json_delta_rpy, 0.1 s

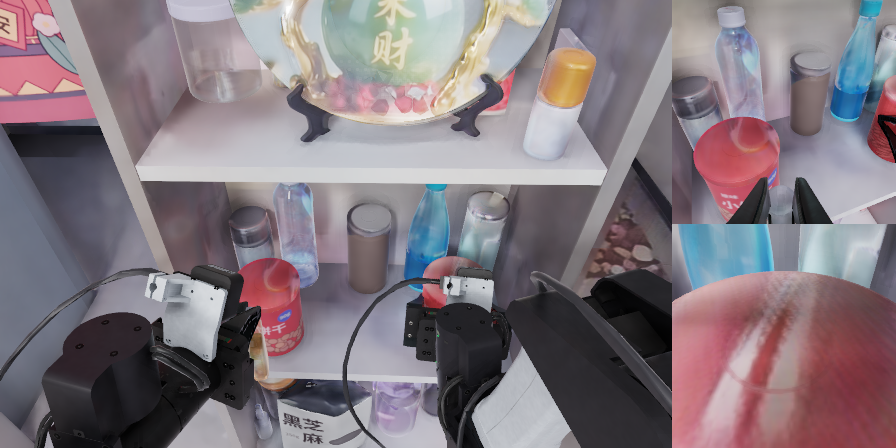R 484 -127 82, 95 -9 -30, -9 -100 1, 88. L 360 129 211, 91 -32 -27, -33 -94 0, 13. Camera 53 2 625, 74 6 -67, 6 -100 -3

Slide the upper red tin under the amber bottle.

{"right": {"position": {"x": -0.3, "y": 0.1, "z": 0.1}, "grip": 0.80}, "left": {"grip": 0.00}}
